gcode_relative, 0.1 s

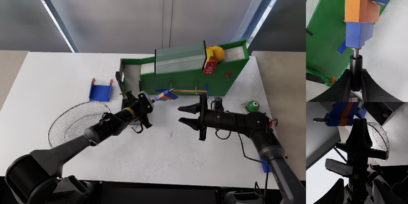R 259 -73 292, 26 89 -38, -67 -11 -73, 36. L 348 58 182, 67 -45 -59, -73 -55 -40, 14. Camera 3 0 875, 46 5 -89, 6 -100 -2

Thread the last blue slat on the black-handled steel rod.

T1 G91 G1 X0.0 Y0.0 Z0.0 A0.0 B0.0 C0.0 S36.3
T2 G91 G1 X5.8 Y11.2 Z0.8 A3.2 B-0.9 C-0.6 S0.0
